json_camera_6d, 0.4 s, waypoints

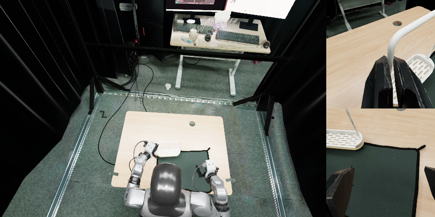R 238 331 1086, -20 -31 93, 98 -12 17, 80. L -38 233 1188, 55 -44 71, 81 49 -32, 6. Camera 1295, 1 -56 -83
{"right": {"position": [0.238, 0.331, 1.086], "rotation": [-0.062, -0.944, -0.325, 0.978, -0.122, 0.168], "gripper": 0.080}, "left": {"position": [-0.038, 0.233, 1.188], "rotation": [0.206, -0.749, -0.629, 0.811, 0.491, -0.318], "gripper": 0.006}}

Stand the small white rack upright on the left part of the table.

{"right": {"position": [0.238, 0.331, 1.086], "rotation": [-0.062, -0.944, -0.325, 0.978, -0.122, 0.168], "gripper": 0.080}, "left": {"position": [-0.170, 0.218, 1.193], "rotation": [0.162, -0.757, -0.633, 0.856, 0.427, -0.291], "gripper": 0.000}}
